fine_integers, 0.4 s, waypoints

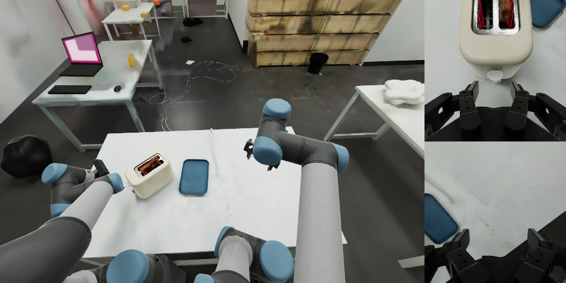R 327 -242 352, 2 -1 -100, -65 -76 -1, 85. L 360 417 170, 29 -36 -89, -77 -63 0, 49. Camera -85 -33 973, 66 -3 -75, -5 -100 -1
32735,-24248,35191,-29421,10932,-351,8499,36026,41718,16980,25909,-12280,6378,4920

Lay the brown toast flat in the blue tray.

32727,-24245,35178,-29421,10932,-346,8500,40847,34163,25303,28096,-12940,3493,3905
